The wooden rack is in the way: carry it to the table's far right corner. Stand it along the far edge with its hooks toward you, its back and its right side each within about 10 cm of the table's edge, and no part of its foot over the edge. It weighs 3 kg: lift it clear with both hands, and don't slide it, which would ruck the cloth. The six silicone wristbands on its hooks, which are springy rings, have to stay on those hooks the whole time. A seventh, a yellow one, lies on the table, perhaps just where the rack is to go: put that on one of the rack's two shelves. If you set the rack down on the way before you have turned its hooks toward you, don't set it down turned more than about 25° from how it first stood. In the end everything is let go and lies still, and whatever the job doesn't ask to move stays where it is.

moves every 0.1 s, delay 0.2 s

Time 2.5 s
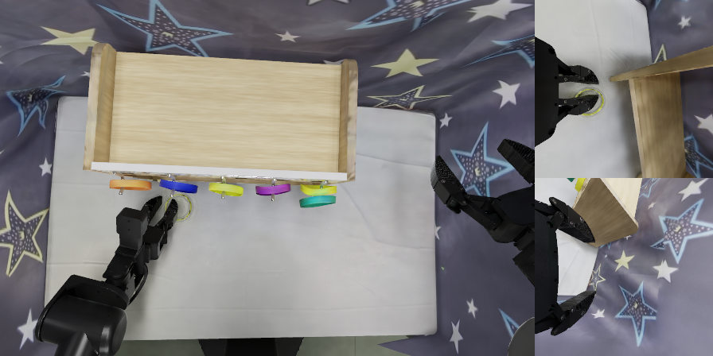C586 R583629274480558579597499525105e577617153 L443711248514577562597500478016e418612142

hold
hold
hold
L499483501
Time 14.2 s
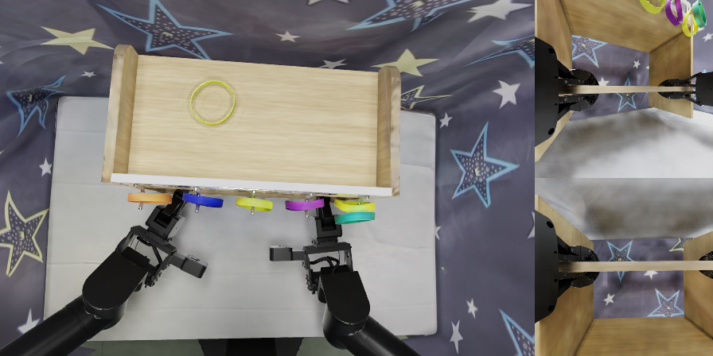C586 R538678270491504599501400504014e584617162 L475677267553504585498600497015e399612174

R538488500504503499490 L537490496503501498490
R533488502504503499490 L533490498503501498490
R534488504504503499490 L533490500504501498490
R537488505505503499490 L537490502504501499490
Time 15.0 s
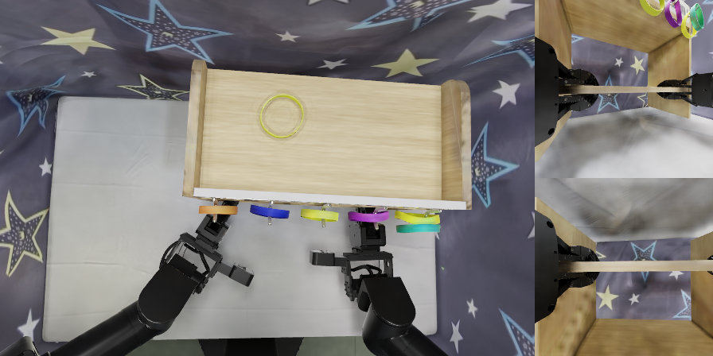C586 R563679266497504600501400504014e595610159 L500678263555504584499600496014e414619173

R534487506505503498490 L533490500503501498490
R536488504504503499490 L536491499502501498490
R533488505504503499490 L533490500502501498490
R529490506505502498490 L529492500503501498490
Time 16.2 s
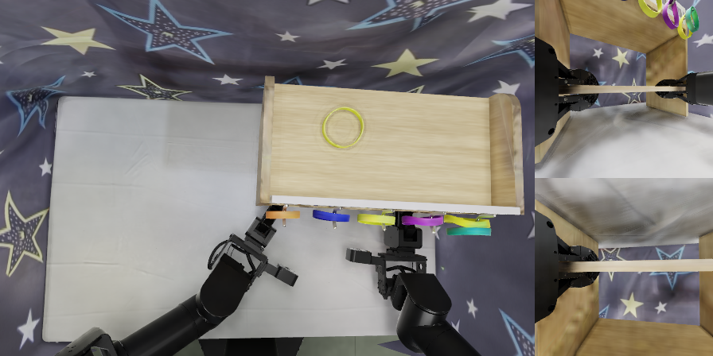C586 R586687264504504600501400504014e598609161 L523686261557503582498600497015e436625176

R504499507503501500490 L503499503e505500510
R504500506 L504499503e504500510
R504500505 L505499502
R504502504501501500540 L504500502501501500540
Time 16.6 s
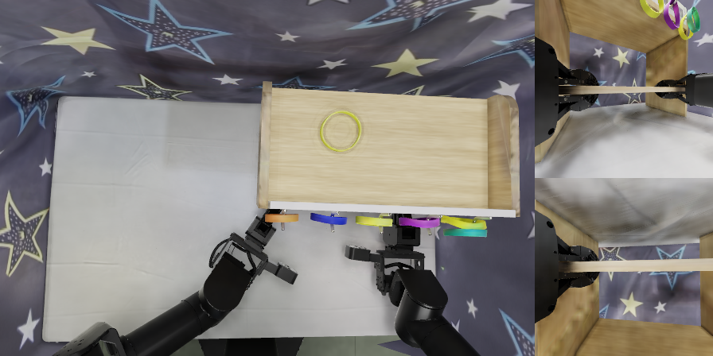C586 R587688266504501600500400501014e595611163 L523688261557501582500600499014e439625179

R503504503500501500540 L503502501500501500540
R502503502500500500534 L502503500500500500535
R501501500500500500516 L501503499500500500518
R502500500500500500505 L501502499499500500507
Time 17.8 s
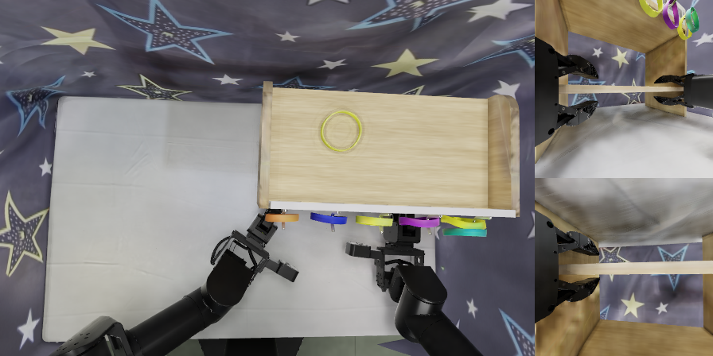C586 R588689267504500600500400500053e594612164 L524688262557500582500600500054e439625180

R499500486 L493500489
R498501469 L483501476
R497501457 L476500465
R497503450 L473501459
R497502451 L474500459
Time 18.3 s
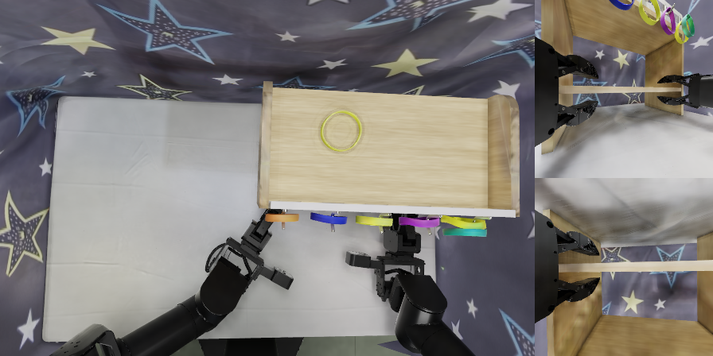C586 R587688256504499600500400499053e595610160 L518688254557500582500600500054e434624175

R498501464 L482500470
R498501476 L488500480
R499500490 L496498492
R500500496 L498499497
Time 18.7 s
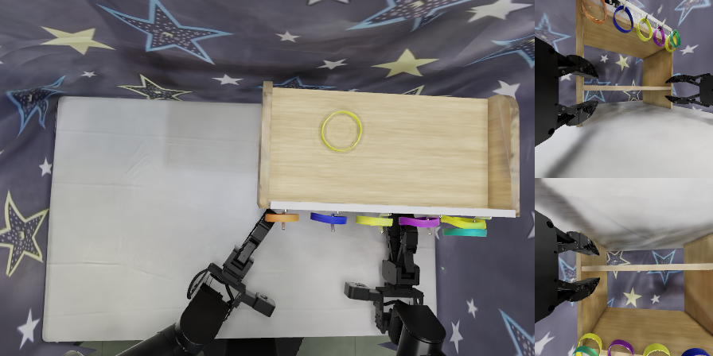C586 R586689242504500600500400500053e595608153 L511689243557501582500600499054e427623168

hold
hold
hold
hold
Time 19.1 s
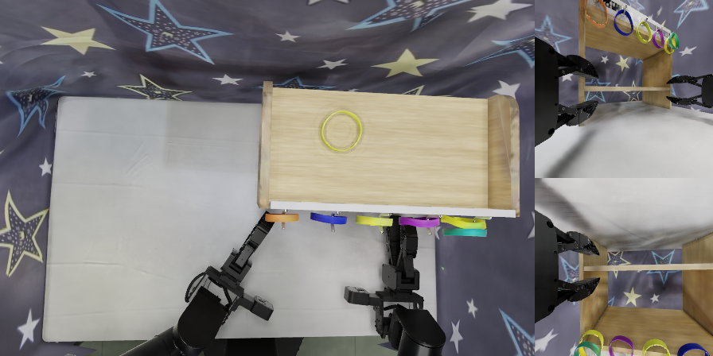C586 R586689241504500600500400500053e595607152 L510689241557500582500600499054e426623167

hold
hold
hold
hold
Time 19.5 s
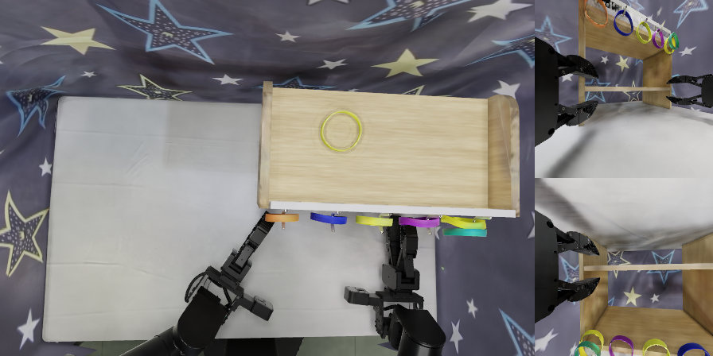C586 R586689241504500600500400500053e595607152 L510688241557500582500600500054e425623167

hold
hold
hold
hold
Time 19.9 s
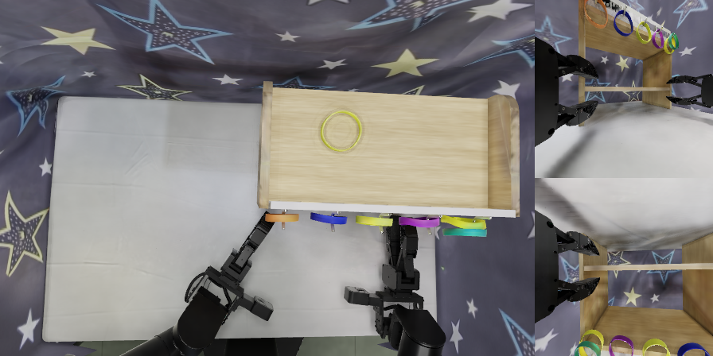C586 R586689241504500600500400500053e595607152 L510688241557500582500600500054e425623167

hold
hold
hold
hold
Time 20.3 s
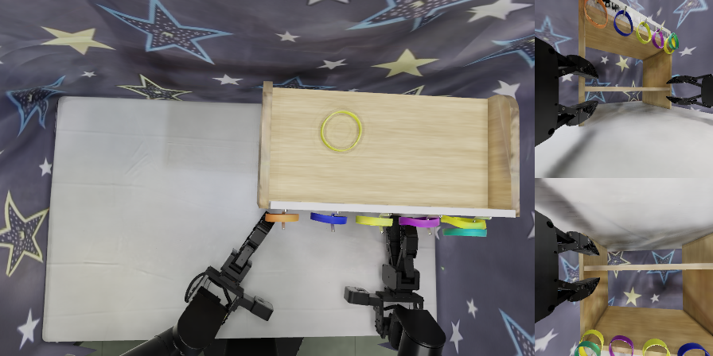C586 R586689241504500600500400500053e595607152 L510688241557500582500600500054e425623167

done
